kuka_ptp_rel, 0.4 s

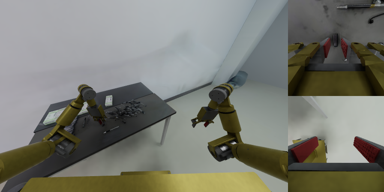R joints -58 84 -109 117 24 -143 -147, 414 -430 55, 1 -1 -100, 1 -100 1, 83. L joints -130 -82 123 -97 -33 125 -38, 486 364 31, 0 0 -100, -7 -100 0, 28. Torso joints 107. Base. Camera 58 -4 637, 80 0 -60, -2 -100 -2

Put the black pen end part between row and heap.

L: PTP_REL {A1 1.51, A2 0.34, A3 0.24, A4 -0.06, A5 0.84, A6 -1.70, A7 0.18}
L: GRIP(27.9)
